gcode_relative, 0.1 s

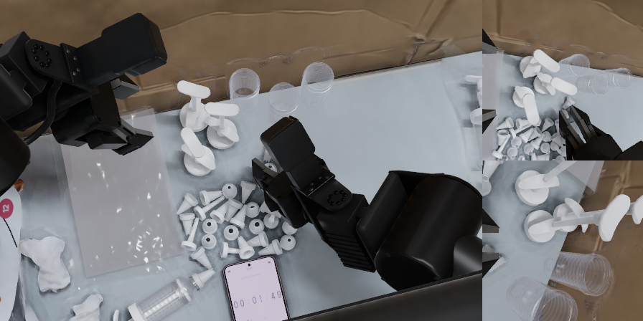R 349 -38 39, 61 28 -74, 42 -91 0, 20. L 409 119 193, 4 -42 -91, -100 -9 0, 53. Camera 160 45 921, 22 -5 -97, -22 -98 0

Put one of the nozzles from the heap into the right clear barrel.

T1 G91 G1 X0.2 Y0.4 Z0.9 A0.1 B-0.2 C0.0 S13.3
T2 G91 G1 X0.0 Y0.0 Z0.0 A0.0 B0.0 C0.0 S54.3
